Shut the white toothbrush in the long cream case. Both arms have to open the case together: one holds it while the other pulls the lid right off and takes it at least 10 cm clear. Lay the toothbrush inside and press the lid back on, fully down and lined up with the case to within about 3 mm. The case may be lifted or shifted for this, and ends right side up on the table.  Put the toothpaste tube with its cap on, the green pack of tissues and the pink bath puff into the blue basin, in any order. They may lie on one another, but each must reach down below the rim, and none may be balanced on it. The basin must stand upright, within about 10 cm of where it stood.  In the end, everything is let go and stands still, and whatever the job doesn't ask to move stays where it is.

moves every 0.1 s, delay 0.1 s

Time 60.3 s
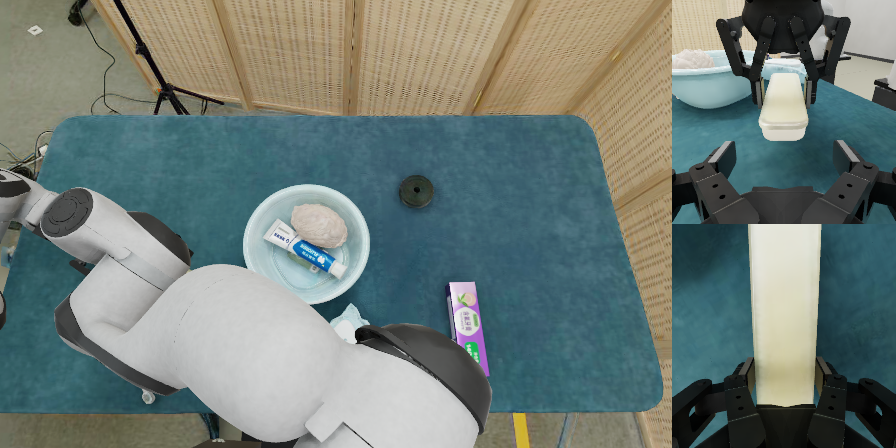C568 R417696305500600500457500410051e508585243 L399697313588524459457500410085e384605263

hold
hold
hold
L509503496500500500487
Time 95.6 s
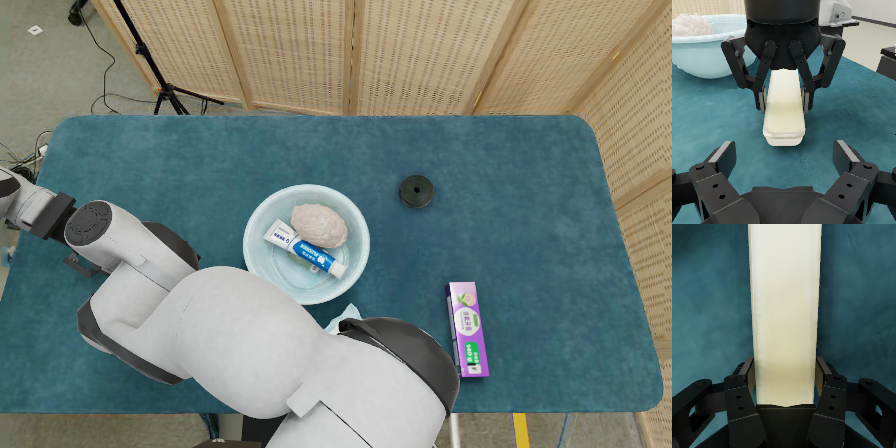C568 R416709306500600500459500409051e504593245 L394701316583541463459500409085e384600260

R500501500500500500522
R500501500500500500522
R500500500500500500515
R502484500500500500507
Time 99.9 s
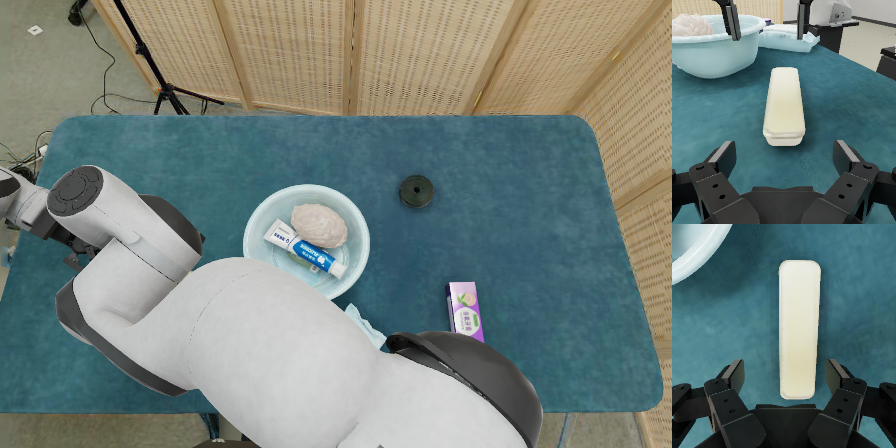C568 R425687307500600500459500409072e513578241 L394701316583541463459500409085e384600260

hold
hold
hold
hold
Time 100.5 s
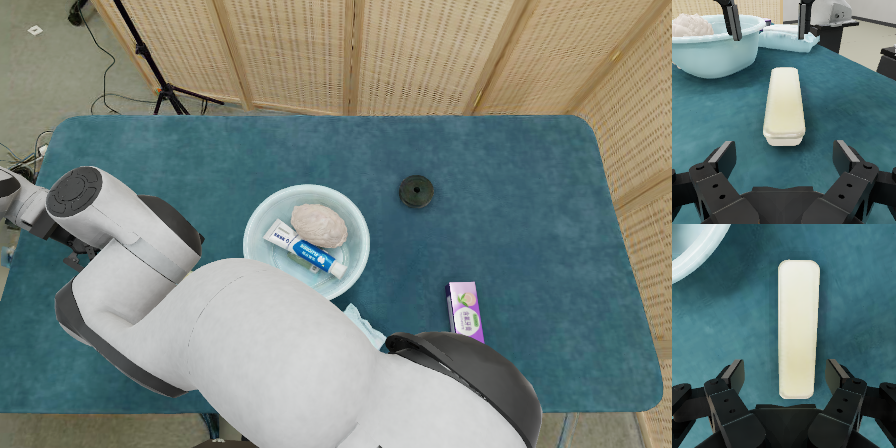C568 R424687307500600500460500409072e513578241 L394701316583541463459500409085e384600260

done
